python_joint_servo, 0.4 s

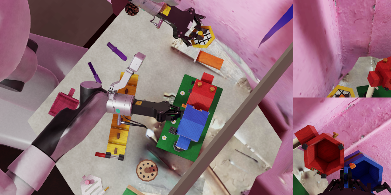R joints 33 24 -79 -94 3 40 -60, 502 -16 170, 99 11 12, -5 -54 84, 8. L joints -3 47 24 -123 -56 30 34, 484 208 173, 90 -14 -41, -16 -99 -2, 13. Camera 459 -202 1343, -5 17 -98, 96 29 0
right.servo_j([0.573, 0.417, -1.379, -1.634, 0.058, 0.690, -1.049])
right.gripper.move(0.008)
left.servo_j([-0.051, 0.817, 0.422, -2.148, -0.979, 0.526, 0.601])
left.gripper.move(0.013)

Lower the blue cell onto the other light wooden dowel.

right.servo_j([0.539, 0.411, -1.346, -1.622, 0.011, 0.683, -1.020])
right.gripper.move(0.000)
left.gripper.move(0.000)
